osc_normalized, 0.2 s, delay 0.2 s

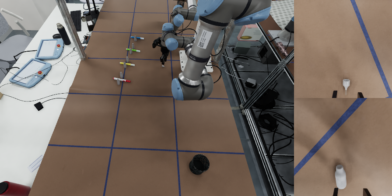R 291 -184 53, 36 -29 -89, 74 67 8, 47. L 276 81 61, 0 0 -100, -42 -91 0, 40. Camera 383 1114 1006, 2 -57 -82, -100 -3 0

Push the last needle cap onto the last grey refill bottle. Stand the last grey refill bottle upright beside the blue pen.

[0.005, -0.001, 0.003, 0.000, 0.004, -0.010, -0.08, 0.000, -0.001, 0.002, 0.000, 0.000, 0.000, 0.09]
